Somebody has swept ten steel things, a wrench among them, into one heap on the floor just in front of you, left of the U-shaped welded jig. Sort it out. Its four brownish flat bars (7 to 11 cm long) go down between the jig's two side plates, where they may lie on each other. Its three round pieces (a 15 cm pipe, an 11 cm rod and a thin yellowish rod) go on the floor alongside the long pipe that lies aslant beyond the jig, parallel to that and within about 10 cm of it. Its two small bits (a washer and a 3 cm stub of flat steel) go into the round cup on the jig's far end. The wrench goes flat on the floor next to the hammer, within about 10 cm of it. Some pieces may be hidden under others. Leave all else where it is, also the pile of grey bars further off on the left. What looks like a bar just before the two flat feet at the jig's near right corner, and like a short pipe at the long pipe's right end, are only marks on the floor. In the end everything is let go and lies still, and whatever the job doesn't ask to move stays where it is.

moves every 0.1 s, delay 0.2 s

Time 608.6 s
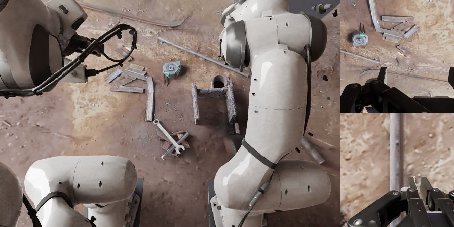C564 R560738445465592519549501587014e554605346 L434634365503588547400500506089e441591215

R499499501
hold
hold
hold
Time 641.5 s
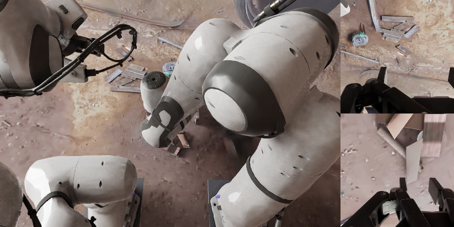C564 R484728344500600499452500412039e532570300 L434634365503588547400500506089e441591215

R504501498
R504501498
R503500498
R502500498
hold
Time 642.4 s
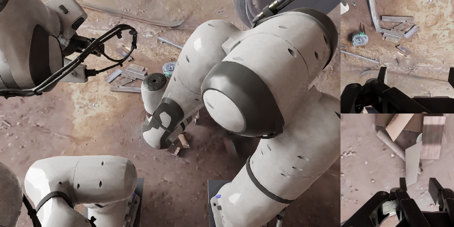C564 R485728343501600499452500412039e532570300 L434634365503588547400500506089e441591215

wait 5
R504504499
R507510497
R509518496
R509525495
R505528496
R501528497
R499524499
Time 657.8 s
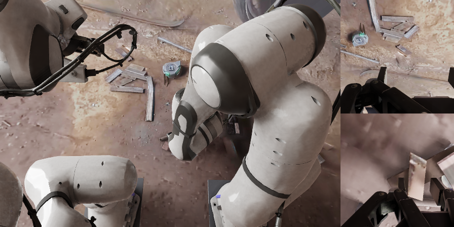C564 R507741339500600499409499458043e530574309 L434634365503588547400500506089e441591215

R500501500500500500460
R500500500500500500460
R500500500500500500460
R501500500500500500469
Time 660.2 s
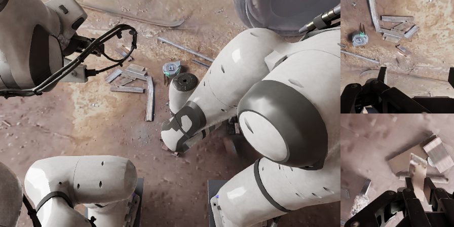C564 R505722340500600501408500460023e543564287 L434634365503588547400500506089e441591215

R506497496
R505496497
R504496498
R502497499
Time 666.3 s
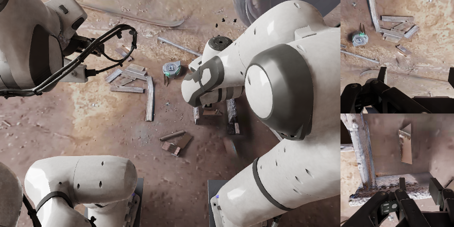C564 R527716366499600501490501400041e548565293 L434634365503588547400500506089e441591215

R437508432499520498500
R443516440500520498506
R448522447501519499500
R459529458500517500500
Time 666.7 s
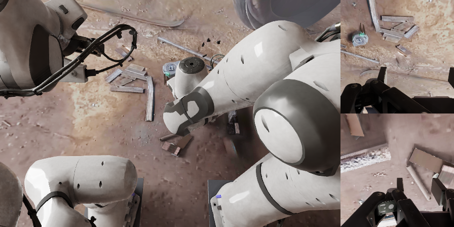C564 R507717346500600499474499404047e547563285 L434634365503588547400500506089e441591215

R468534467500516500500
R480533478499512499500
R487529486499509499500
R492520493499506498500
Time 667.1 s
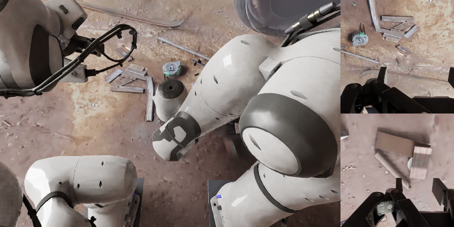C564 R495721334499600501461500408050e541564286 L434634365503588547400500506089e441591215

R494513497499504499500
R495508499
R496505499
R496505498
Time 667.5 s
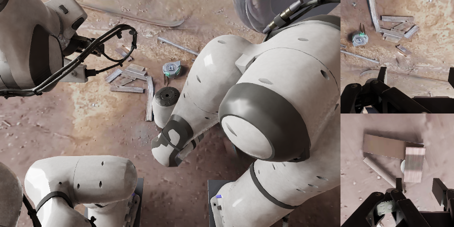C564 R492727331499600500455500411050e536566291 L434634365503588547400500506089e441591215

R497504498
R497504498
R497504498
R498503499
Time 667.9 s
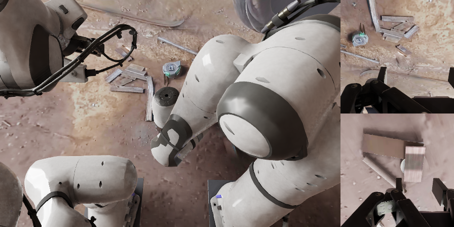C564 R492728331499600500453499411050e535567292 L434634365503588547400500506089e441591215

hold
hold
hold
R501499501
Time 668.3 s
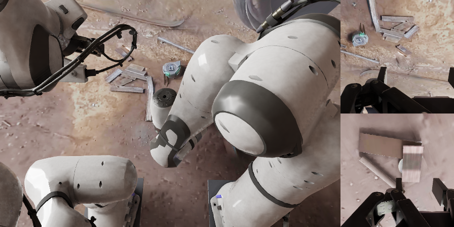C564 R491729330500600499453499412050e534567293 L434634365503588547400500506089e441591215

R502499501
R502499501
R501499501
hold
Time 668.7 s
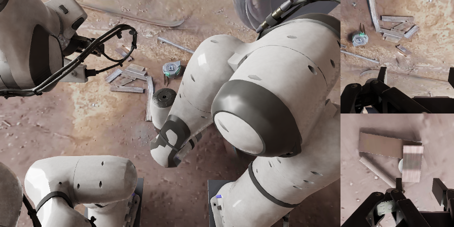C564 R491729331500600499453499412050e534567293 L434634365503588547400500506089e441591215

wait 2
R502505499
R504511498
R506519497
R507527495
R505527495
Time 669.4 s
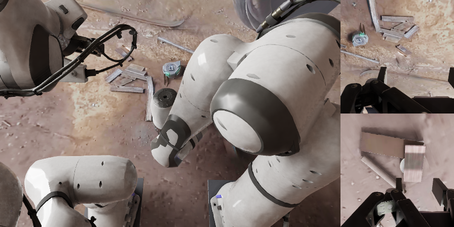C564 R491730331499600500454500411050e533568294 L434634365503588547400500506089e441591215

R503526496
R501521497
R499518499
R498515501
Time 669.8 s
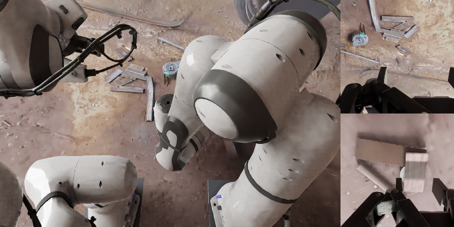C564 R493736330499600500454500411050e528571299 L434634365503588547400500506089e441591215

R498513501
R499512501
R499511501
R499509500
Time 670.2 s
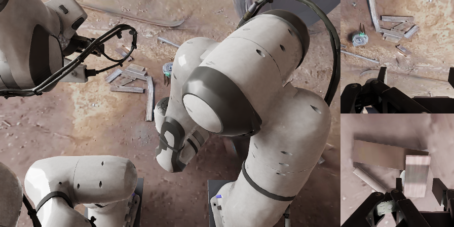C564 R493739330500600500454500411050e524573302 L434634365503588547400500506089e441591215

R499507500
R499505500
R499503500
R500503500
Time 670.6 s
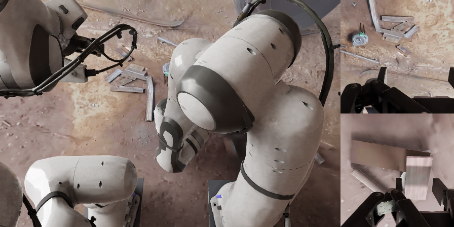C564 R493741330500600500454500411050e523574304 L434634365503588547400500506089e441591215

R500502500
hold
hold
R500501500500500499460
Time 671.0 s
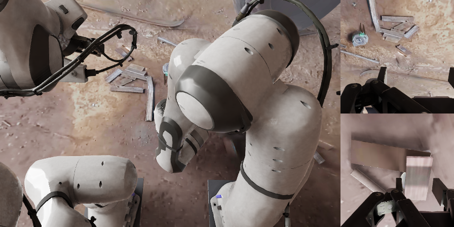C564 R493742330500600500453500412050e522575304 L434634365503588547400500506089e441591215

R500500500500499500460
R500500500500499500460
R500500500500500500463
R500499500500500500466
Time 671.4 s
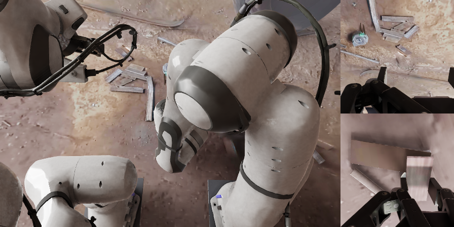C564 R493742330500600500454500411035e522575304 L434634365503588547400500506089e441591215

R500499500500500500466
R500499500500500500466
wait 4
R500495500
R500491500
R500479500
R500467500
R502452499
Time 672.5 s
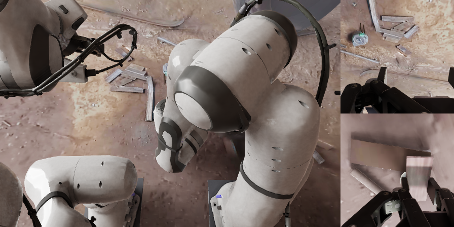C564 R493742330500600500454500411034e522575304 L434634365503588547400500506089e441591215

R504440497
R507443496
R509451495
R511467494
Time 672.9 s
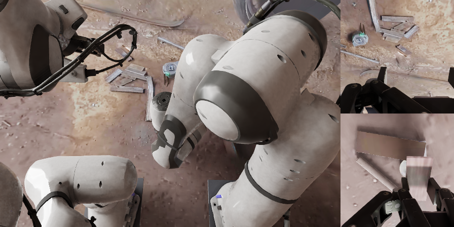C564 R491734331500600500454500411034e528570298 L434634365503588547400500506089e441591215

R511481494
R510491495
R509495495
R507497496
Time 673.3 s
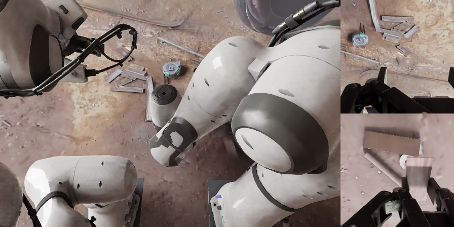C564 R491723331499600501453501412034e539565287 L434634365503588547400500506089e441591215

R505496497
R503496499
R501497500
R501498500
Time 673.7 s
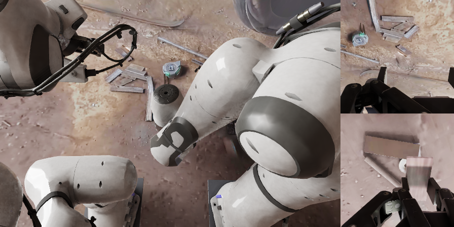C564 R493723330500600500453500412034e540564286 L434634365503588547400500506089e441591215

hold
hold
hold
hold
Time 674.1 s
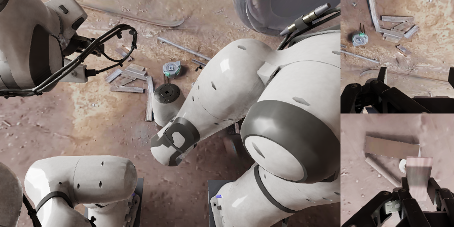C564 R493722330500600500454500411034e541564284 L434634365503588547400500506089e441591215

R504496504500498500490
R509491507500496501490
R527482518501490503490
R543475528501485504490
R561478538502480506490
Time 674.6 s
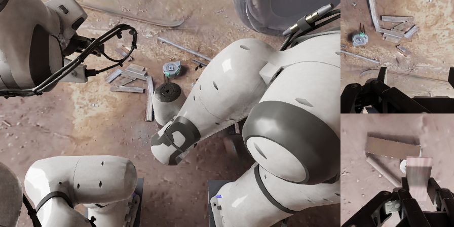C564 R494721331500600499456499410034e543564284 L434634365503588547400500506089e441591215

R572483543502478507490
R576490545502477507490
R577496545502477507490
R570501550502477506490
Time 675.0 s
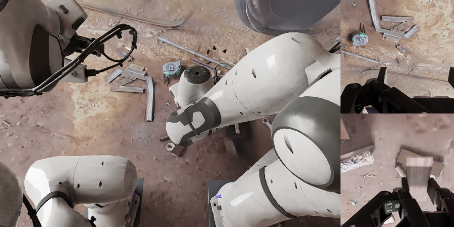C564 R512715342495600500475499403034e553563280 L434634365503588547400500506089e441591215

R564505557502477506490
R545516563501483503490
R529527567501489500490
R516543557500494495490
